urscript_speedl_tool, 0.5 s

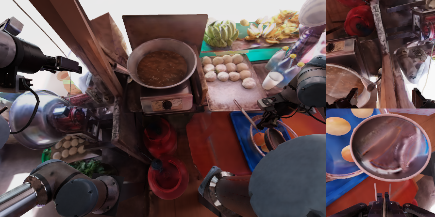R 408 622 224, -21 93 -29, -42 -36 -83, 5. L -332 332 328, 8 87 49, -99 3 12, 88. Camera 759, -5 88 47, 100 5 0

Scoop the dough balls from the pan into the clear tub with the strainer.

speedl(in_tool([-0.141, 0.059, 0.114, 0.22, 0.47, 0.30]), a=5) # right
rq_move(255) # right
speedl(in_tool([0.000, 0.000, 0.000, 0.00, 0.00, 0.00]), a=5) # left
rq_move(0) # left
